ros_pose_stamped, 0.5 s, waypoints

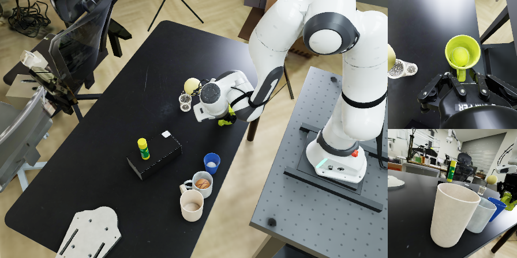R 432 -8 65, -3 -44 -90, -100 5 0, 53. Camera 203 752 1156, 24 -50 -83, -90 -44 0
pose: {position: {x: 0.4318, y: -0.0083, z: 0.0645}, orientation: {x: 0.670, y: -0.707, z: 0.155, w: 0.164}}
gripper: {position: 0.0527}

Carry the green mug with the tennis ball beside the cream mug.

pose: {position: {x: 0.4325, y: -0.0078, z: 0.0647}, orientation: {x: 0.672, y: -0.705, z: 0.154, w: 0.164}}
gripper: {position: 0.0121}
